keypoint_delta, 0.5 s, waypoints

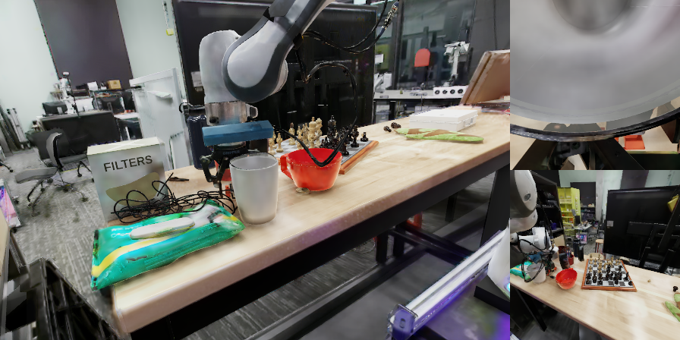R -70 242 580, -1 100 1, -97 -1 -23, 60. Camera 266, -3 31 95, 100 8 0

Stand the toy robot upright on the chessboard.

R500501500462499490540500508
